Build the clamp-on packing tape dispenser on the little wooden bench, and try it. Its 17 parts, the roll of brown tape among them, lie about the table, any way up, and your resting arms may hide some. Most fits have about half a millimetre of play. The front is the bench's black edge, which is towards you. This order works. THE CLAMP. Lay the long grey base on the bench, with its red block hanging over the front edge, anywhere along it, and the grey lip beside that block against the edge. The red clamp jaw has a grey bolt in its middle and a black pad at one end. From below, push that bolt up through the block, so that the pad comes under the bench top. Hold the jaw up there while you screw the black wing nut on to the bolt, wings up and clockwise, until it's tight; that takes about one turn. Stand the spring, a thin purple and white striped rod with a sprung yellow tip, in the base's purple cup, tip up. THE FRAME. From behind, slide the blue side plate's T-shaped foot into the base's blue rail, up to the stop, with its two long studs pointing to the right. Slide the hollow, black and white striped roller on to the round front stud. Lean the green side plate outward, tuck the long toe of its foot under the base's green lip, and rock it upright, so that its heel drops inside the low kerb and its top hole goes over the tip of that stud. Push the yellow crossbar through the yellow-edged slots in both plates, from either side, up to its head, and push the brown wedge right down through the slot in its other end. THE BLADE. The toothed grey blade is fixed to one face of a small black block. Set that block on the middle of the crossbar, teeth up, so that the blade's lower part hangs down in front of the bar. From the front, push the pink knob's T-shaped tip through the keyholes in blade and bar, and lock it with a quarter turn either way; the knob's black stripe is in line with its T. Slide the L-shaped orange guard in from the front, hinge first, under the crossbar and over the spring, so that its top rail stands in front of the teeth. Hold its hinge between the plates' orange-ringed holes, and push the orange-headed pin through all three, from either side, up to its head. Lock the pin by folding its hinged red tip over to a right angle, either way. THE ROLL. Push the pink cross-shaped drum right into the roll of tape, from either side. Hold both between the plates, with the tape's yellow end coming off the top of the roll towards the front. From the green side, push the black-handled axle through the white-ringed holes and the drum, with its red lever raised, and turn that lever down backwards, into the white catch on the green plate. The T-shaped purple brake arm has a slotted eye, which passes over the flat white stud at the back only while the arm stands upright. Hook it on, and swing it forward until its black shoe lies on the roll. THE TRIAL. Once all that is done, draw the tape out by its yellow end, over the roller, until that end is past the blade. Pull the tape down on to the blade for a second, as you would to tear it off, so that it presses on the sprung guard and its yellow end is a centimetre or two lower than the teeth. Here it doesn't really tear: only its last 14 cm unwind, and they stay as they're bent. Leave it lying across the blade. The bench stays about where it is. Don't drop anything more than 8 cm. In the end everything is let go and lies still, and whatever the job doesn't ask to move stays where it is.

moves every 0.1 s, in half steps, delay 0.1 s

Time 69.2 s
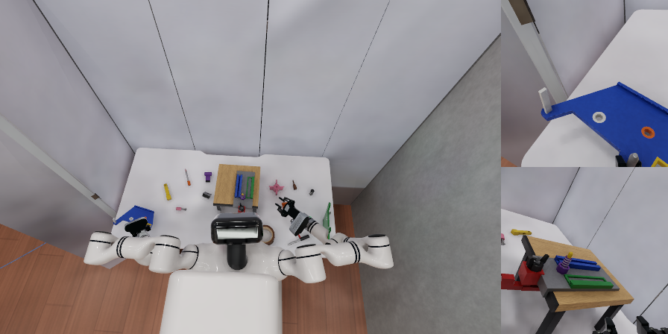C561 R539812379437535569550450571027e614737307 L364842359449572548585534540008e376742317

L560452556446534549493
L571460546440534546493
L573462543437532547493
L576464540436532545493
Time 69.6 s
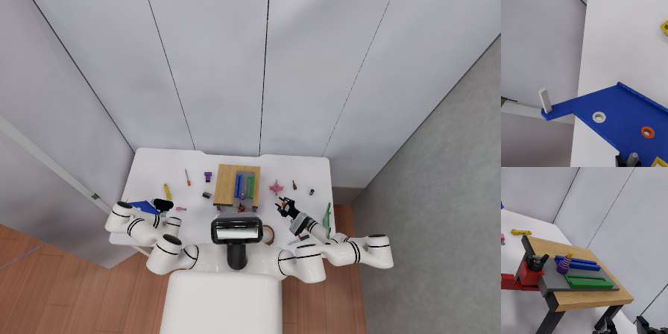C561 R539812379437535569550450571027e614737307 L376832367429565527565575488008e394745345

L579466537433532543493
L575478535439528538493
L570488532445526535493
L552516522459518523493
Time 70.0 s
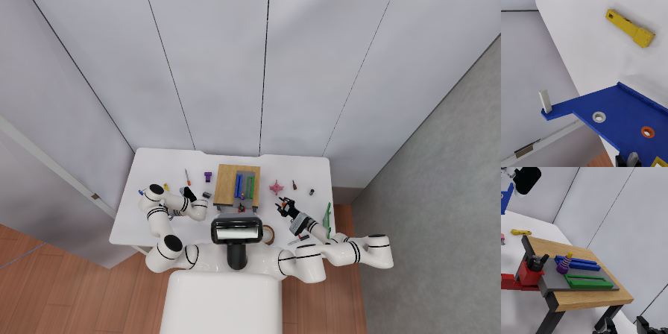C561 R539812379437535569550450571027e614737307 L387827373417554516538574445008e413749358

L536538517477512515493
L519544505489506507493
L513544500
L503524500
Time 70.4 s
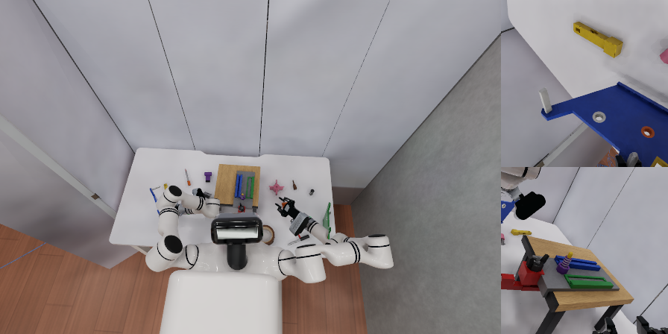C561 R539812379437535569550450571027e614737307 L391835375415550514531571436008e425755359

L501510498
hold
hold
L500508500
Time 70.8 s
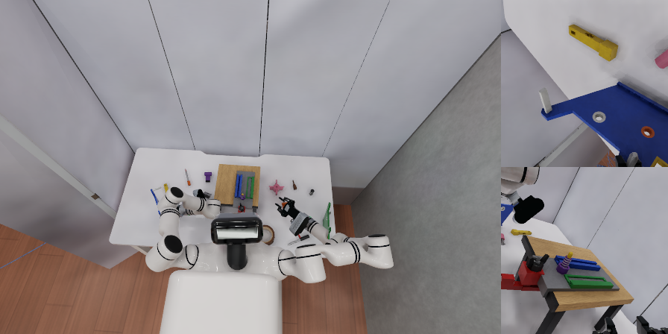C561 R539812379437535569550450571027e614737307 L391836375415550514531571436008e426757359

L498514499
L500512497
L500510497
L500508500
